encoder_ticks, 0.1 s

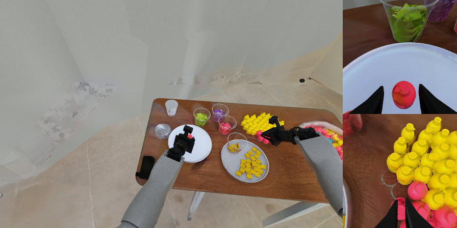R joints -17 -35 8 58 -3 -18 50, 668 -459 51, 56 41 -72, 59 -81 -1, 9. L joints 13 3 -29 -67 8 14 3, 673 -55 32, 78 -43 -45, -48 -88 0, 43. Torso joints -205. Base. Camera 157 58 819, 66 -2 -75, -2 -100 0
1857,1648,2139,2709,2018,1848,2614,9,2194,2086,1717,1281,2138,2205,2080,43,-205,0,0,2048

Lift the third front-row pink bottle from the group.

1859,1629,2140,2743,2018,1829,2643,4,2193,2102,1709,1258,2140,2217,2112,44,-205,0,0,2048
